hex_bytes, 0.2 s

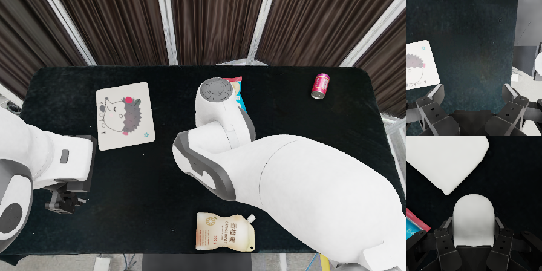R 29 777 277, -1 100 0, -65 -1 -76, 57. L -255 546 110, 2 100 2, 1 2 -100, 85. Camera 864, 1 93 36, 100 -1 0

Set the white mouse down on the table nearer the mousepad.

7398F986B800800800CD0800800800800800800005
